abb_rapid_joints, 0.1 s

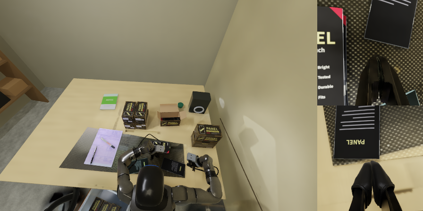R joints -4 -84 1 0 31 12 80, 200 -243 43, 2 59 -80, 95 -26 -17, 0. L joints -78 32 -60 6 -28 56 -62, 252 -32 43, -21 -50 -84, -98 10 18, 0. Camera -72 -17 1042, 64 0 -77, 2 -100 2
T_ROB_R: MoveAbsJ [-4.5,-83.6,1.2,0.2,30.6,11.7,80.1], vmax, fine, tool0;
T_ROB_R: g_MoveTo 0.0;
T_ROB_L: MoveAbsJ [-77.6,32.0,-60.0,5.9,-28.3,55.6,-61.8], vmax, fine, tool0;
T_ROB_L: g_MoveTo 0.0;

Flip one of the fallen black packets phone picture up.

T_ROB_R: MoveAbsJ [-5.9,-85.5,3.1,-0.6,30.7,11.1,80.8], vmax, fine, tool0;
T_ROB_L: MoveAbsJ [-79.9,29.7,-61.1,8.9,-27.4,54.9,-63.1], vmax, fine, tool0;
